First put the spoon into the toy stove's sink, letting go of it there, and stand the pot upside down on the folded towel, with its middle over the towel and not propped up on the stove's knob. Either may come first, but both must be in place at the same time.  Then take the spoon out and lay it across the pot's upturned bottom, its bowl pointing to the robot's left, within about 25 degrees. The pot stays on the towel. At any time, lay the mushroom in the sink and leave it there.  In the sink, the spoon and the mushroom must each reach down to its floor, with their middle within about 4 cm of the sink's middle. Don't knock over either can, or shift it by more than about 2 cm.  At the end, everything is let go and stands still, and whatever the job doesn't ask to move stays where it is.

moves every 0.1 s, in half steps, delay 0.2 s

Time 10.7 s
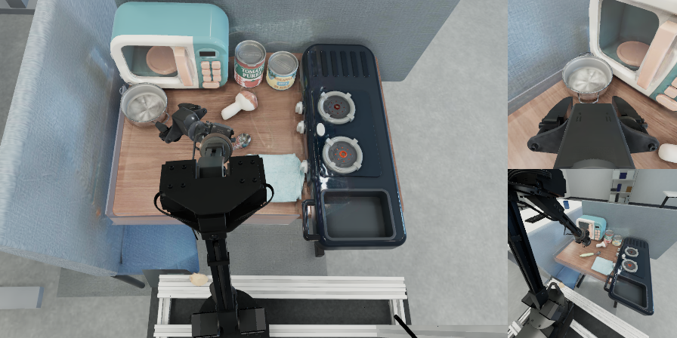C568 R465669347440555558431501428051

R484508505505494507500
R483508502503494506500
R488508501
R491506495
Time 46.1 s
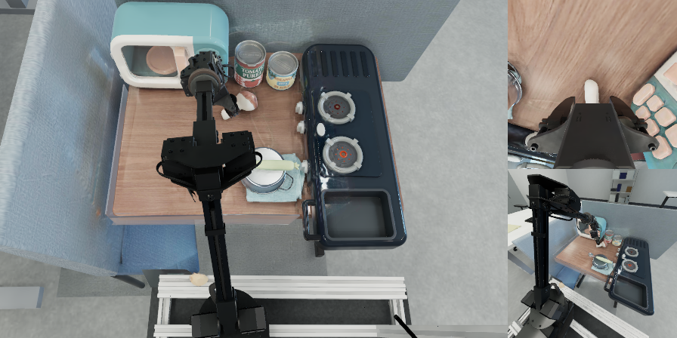C568 R494674358521597514554500416045

R516520495496506500500
R514518498
R512516499
R512518499
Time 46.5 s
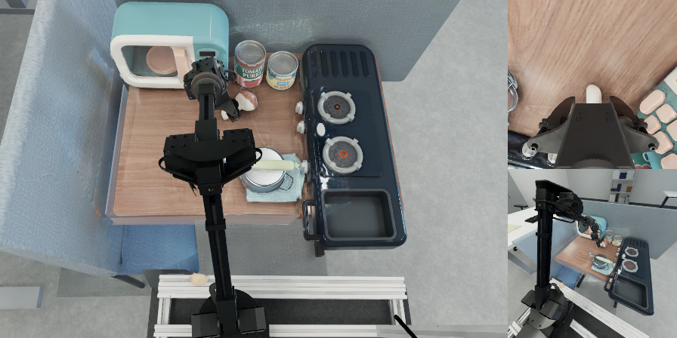C568 R495678358522597512553499415045

R512518499
R512512499
R510506498500504500464
R508504497500504500464
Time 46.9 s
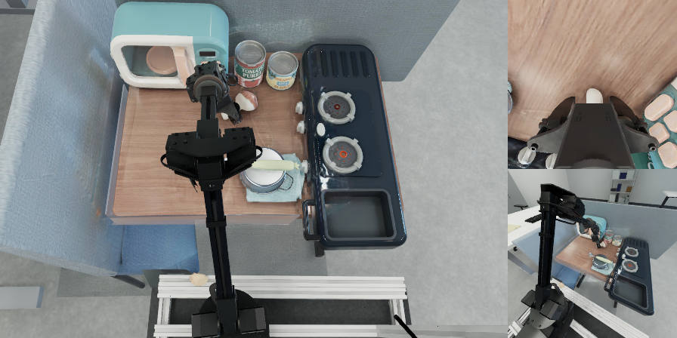C568 R496681358521597511553498415045

R507502499500504500478
R505502498500504500495
R509502496
R505502498
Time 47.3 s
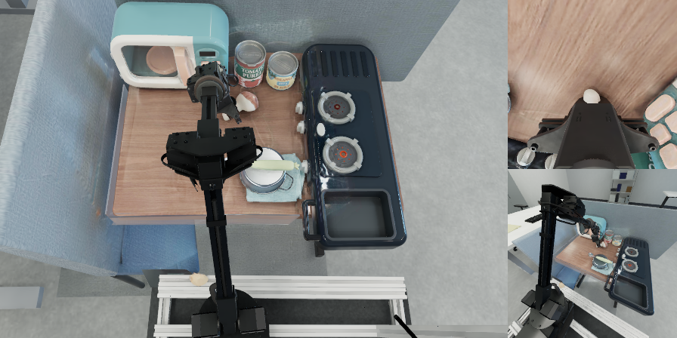C568 R496681358521597512553499415012

R504502500
R503500499500500500506
hold
hold
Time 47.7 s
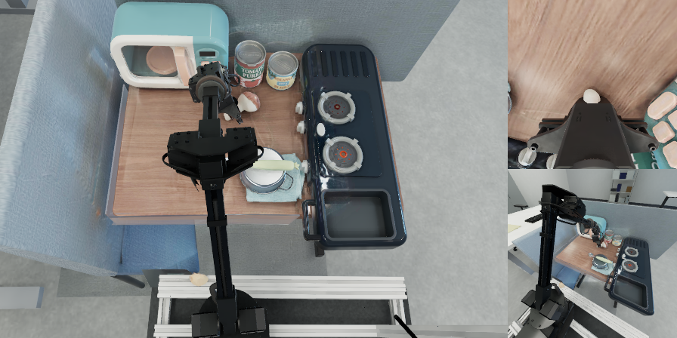C568 R497681358522597512552499415012

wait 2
R501458494499502502500
R505418487
R530410464504508502500
R553418442505512503500
R558448436501512503500
R552462444501510503500
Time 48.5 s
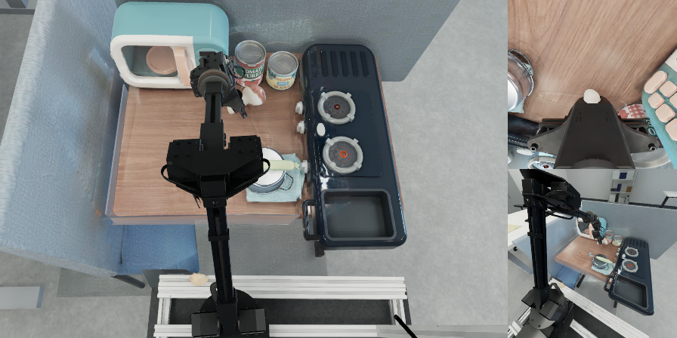C568 R502668352522597513549500413012

R546472445501510503500
R546478445502510501500
R548480446502510501500
R548480446502510501500
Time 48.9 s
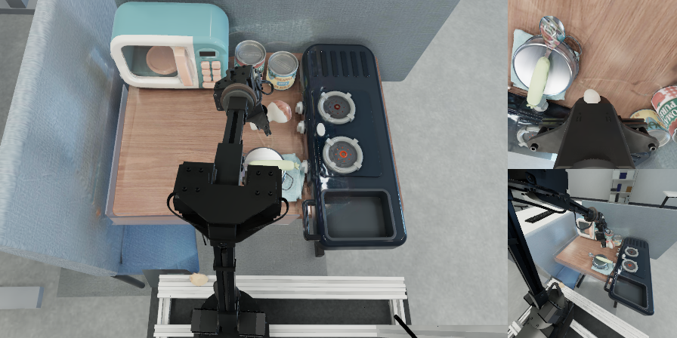C568 R513662340523597510542499409012

R531486466502506501500
R529488466502506501500
R539490455501506503500
R548490446501510503500
